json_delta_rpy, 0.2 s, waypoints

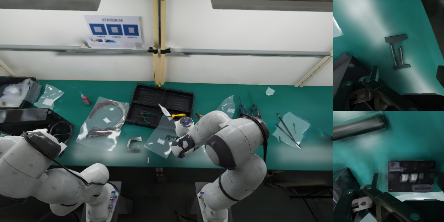R 324 -143 8, 1 0 -100, -84 54 -1, 88. L 240 662 91, 14 22 -97, -84 54 0, 88. Camera -99 -24 1189, 50 -2 -87, 0 -100 2

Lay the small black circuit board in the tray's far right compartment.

{"right": {"position": {"x": -1.7, "y": 0.0, "z": 2.0}, "rotation": {"roll": 0.1, "pitch": -0.2, "yaw": 0.0}}, "left": {"grip": 1.00}}
